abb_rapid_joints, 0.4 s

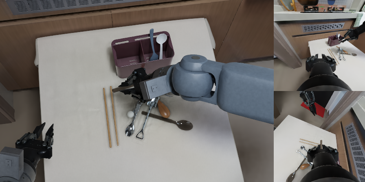R joints -10 58 -56 85 5 -19 -25, 486 51 157, 29 55 -79, 89 14 43, 11. L joints 17 -16 75 -111 -70 -14 -28, 397 264 176, 73 -23 -65, -30 -95 0, 22. Camera 106 60 1154, 34 -5 -94, -14 -99 0
T_ROB_R: MoveAbsJ [-9.8,58.2,-56.4,85.0,5.2,-18.6,-24.6], vmax, fine, tool0;
T_ROB_R: g_MoveTo 10.8;
T_ROB_L: MoveAbsJ [16.7,-15.8,75.1,-110.8,-70.0,-14.3,-28.5], vmax, fine, tool0;
T_ROB_L: g_MoveTo 21.9;

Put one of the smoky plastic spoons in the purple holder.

T_ROB_R: MoveAbsJ [-20.7,55.7,-43.8,85.5,17.1,-15.7,-7.9], vmax, fine, tool0;
T_ROB_R: g_MoveTo 0.0;
T_ROB_L: g_MoveTo 21.6;
